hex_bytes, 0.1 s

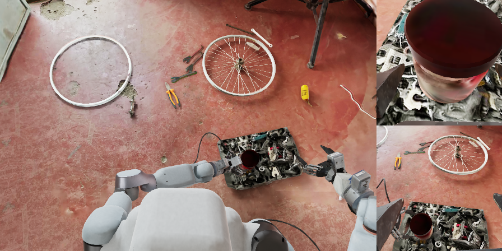R 460 907 229, -27 58 77, 93 -3 36, 101. L 312 1324 277, 79 54 30, 35 0 -94, 100. Camera 1440, 1 94 34, 100 -1 0

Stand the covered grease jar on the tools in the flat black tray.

8008008008008008000007FF801771800800800000
